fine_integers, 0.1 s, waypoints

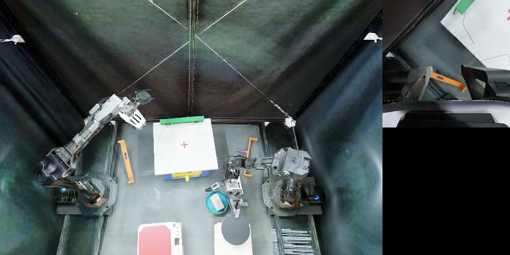R -109 -198 160, -99 4 -10, -9 1 100, 7. L 256 246 307, 13 -12 -98, -67 -75 0, 44. Camera -223 18 1238, 45 -2 -90, 0 -100 2
-10869,-19795,15977,12503,-13165,-11863,681,25645,24561,30699,28647,-10907,2518,4400

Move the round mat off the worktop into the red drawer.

-10961,-19722,15250,12424,-13073,-11928,0,25570,24594,30679,28646,-10914,2522,4372
